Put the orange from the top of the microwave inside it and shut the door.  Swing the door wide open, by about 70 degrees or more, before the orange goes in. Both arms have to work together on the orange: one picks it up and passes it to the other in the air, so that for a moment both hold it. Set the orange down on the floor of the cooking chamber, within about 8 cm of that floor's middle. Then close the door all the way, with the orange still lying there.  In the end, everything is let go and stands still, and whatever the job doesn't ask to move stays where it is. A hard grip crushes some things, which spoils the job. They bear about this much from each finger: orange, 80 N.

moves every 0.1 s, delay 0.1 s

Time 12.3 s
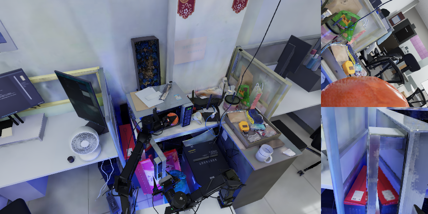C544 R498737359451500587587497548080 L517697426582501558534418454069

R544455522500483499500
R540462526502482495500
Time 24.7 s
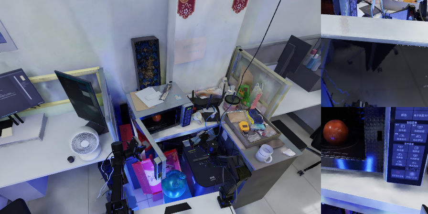C544 R558762442443506582582500557088 L473737401576527559562499422003

R528501490500496501500
R519502492500497501500
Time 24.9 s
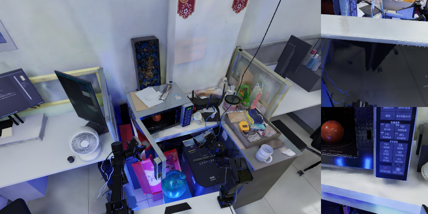C544 R566761440442505581581500558088 L473737401576527559562499422003

R509503496
R502503498
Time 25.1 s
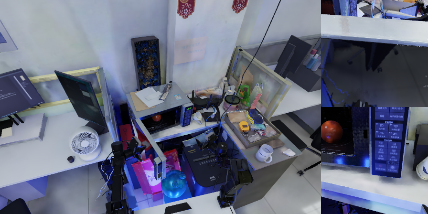C544 R569761439441504580581499559088 L473737401576527559562499422003

R499503499
R499504500
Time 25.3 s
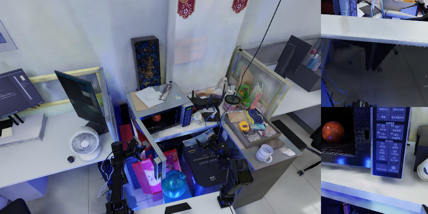C544 R569761439440503580580499560088 L473737401576527559562499422003

R499503500
R500503500
R500503500
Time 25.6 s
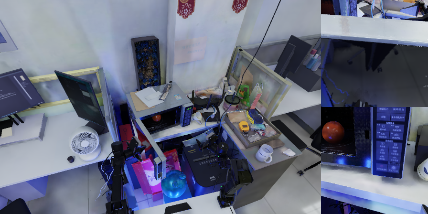C544 R569761439440503580580499560088 L473737401576527559562499422003

R500503500
R500502500
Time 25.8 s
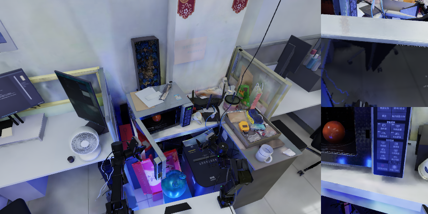C544 R569761439440504580580500560088 L473737401576527559562499422003

hold
hold
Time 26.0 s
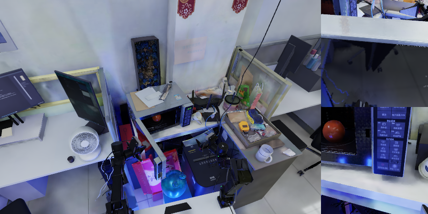C544 R569762439440504580580500560088 L473737401576527559562499422003

hold
L506500504
L511500507
L518500514501496500500
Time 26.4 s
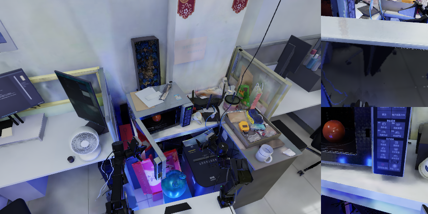C544 R569762439440504580580500560088 L474737401577527558561498421003

L522500518501492500500
L527499523501487500500
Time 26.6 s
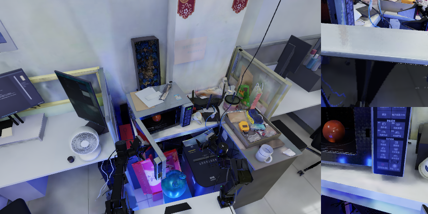C544 R569762439440504580580500560088 L479737403576527559562498422003

L530498527501482500500
L529498533500479500500
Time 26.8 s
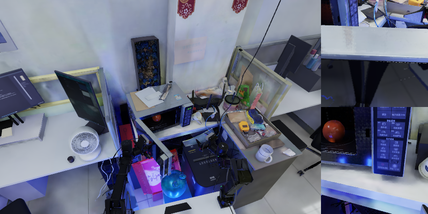C544 R569762439440504580580500560088 L485738407572527564567499426003

L527498536500478500500
L523497540501477500500
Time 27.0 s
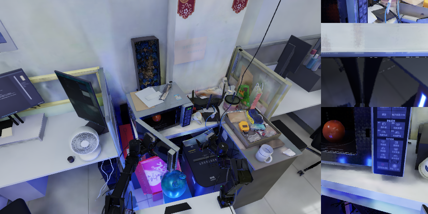C544 R569762439440504580580500560088 L492739412564528572575498434003

L520495542502477500500
L515494545502476500500
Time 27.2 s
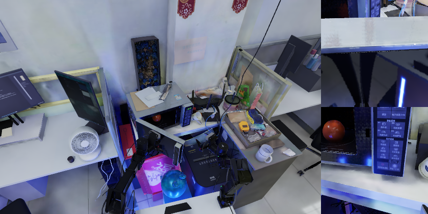C544 R569762439440504580580500560088 L497739419555529579582499443003

L512494546502476500500
L507494547502476499500
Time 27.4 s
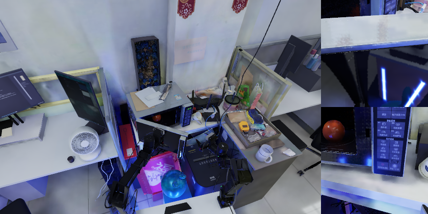C544 R569762439440504580580500560088 L502739427544530585589500454003

L503494548502477499500
L498494548502477500500
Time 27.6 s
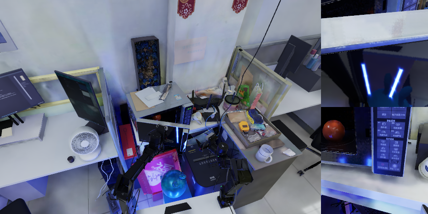C544 R569762439440504580580500560088 L504739436533529590594500466003

L495494546502477500500
L492495538502480500500
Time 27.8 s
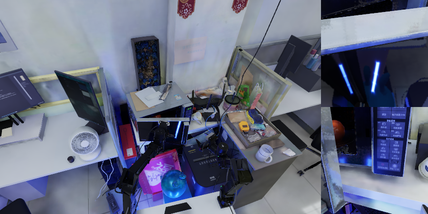C544 R569762439440504580580500560088 L505739445521529593597501478003

L490496531501484500500
L490496523501488500500
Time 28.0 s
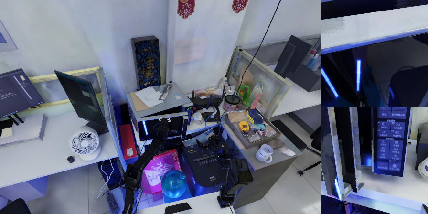C544 R569762439440504580580500560088 L505739452511528595599501488003

L491496518501490500500
L491496516501491500500
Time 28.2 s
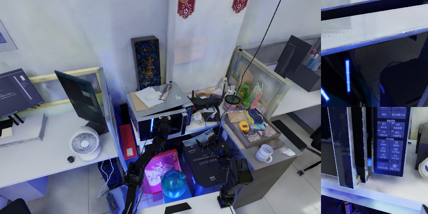C544 R569762439440504580580500560088 L504739456506528596600501494003

L490496515501491500500
L489496514501492500500
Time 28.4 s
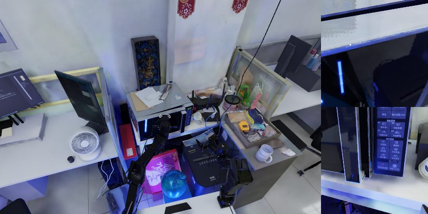C544 R569762439440504580580500560088 L503739459502528596600501497003

L489497514501492500500
L491497508500494500500
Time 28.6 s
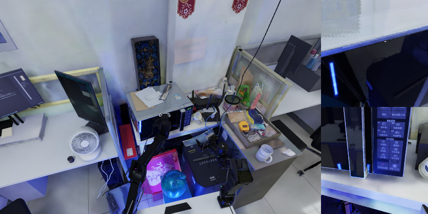C544 R569762439440504580580500560088 L503739461500528596600501500003

L491497505501495500500
L487496504501494501500
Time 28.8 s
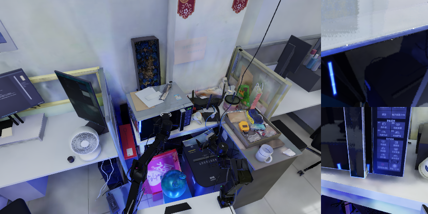C544 R569762439440504580580500560088 L505739462500529596600501500003

L487496503501494501500
L487496503502495500500
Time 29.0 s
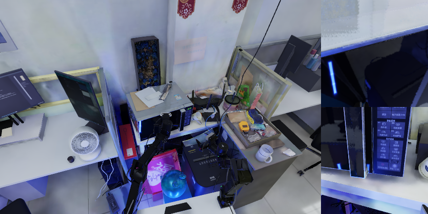C544 R569762439440504580580500560088 L505739462500529596600501500003

L487496503502495500500
L488496503502495500500
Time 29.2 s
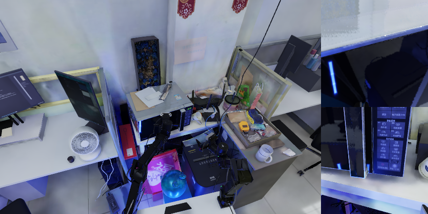C544 R569762439440504580580500560088 L505739462500529596600501500003

L488496503502495500500
L488496503502495501500
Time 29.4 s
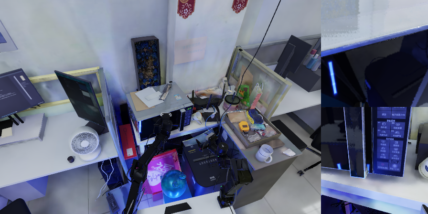C544 R569762439440504580580500560088 L505739462500529596600501500003

L487496496502495500500
L487496489501495500500
L487495475501496501500
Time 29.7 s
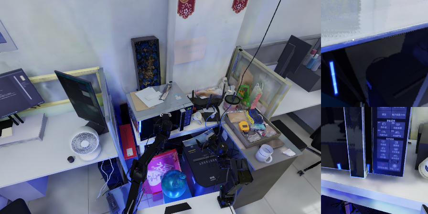C544 R569762439440504580580500560088 L503740461497529596600501502003

L494491463
L501489461503501499500
